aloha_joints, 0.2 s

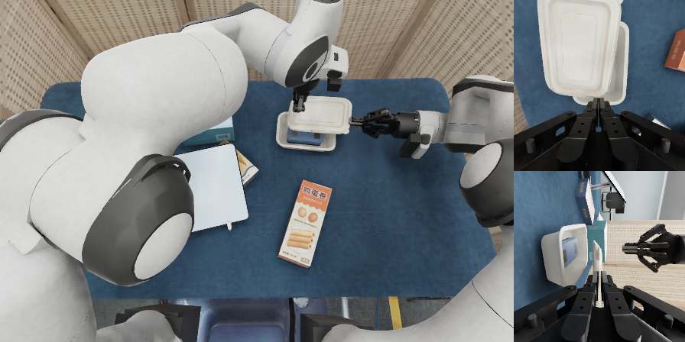R joints -29 49 3 -95 68 86 80, 602 -275 113, 11 99 -13, 2 13 99, 4. L joints -21 33 -12 -89 8 122 13, 605 -100 170, 1 0 -100, -100 4 -1, 2. Camera 137 -19 826, 38 2 -92, 6 -100 0
[-0.358, 0.581, -0.203, -1.555, 0.131, 2.128, 0.229, 0.02, -0.502, 0.858, 0.058, -1.653, 1.180, 1.502, 1.391, 0.04]

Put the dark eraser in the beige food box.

[-0.358, 0.581, -0.203, -1.555, 0.131, 2.128, 0.229, 0.00, -0.493, 0.860, 0.062, -1.658, 1.149, 1.477, 1.376, 0.00]
